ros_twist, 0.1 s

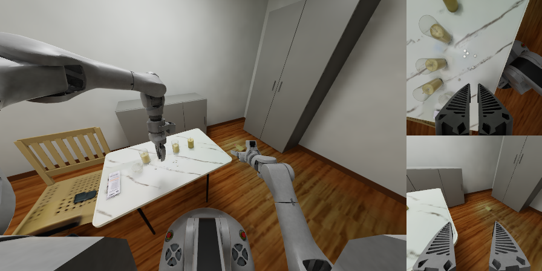R 487 -243 72, 86 -2 -51, -1 -100 2, 119. L 363 263 131, -7 7 -99, -71 -71 0, 21. Base. Camera -117 24 601, 84 0 -55, 0 -100 0

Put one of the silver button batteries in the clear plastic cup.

right_twist: {linear: {x: 0.000, y: 0.000, z: 0.000}, angular: {x: 0.00, y: 0.00, z: 0.00}}
right_gripper: {position: 0.119}
left_twist: {linear: {x: 0.000, y: 0.000, z: 0.000}, angular: {x: 0.00, y: 0.00, z: 0.00}}
left_gripper: {position: 0.022}
cmd_vel: {linear: {x: 0.050, y: -0.010}, angular: {z: -0.07}}
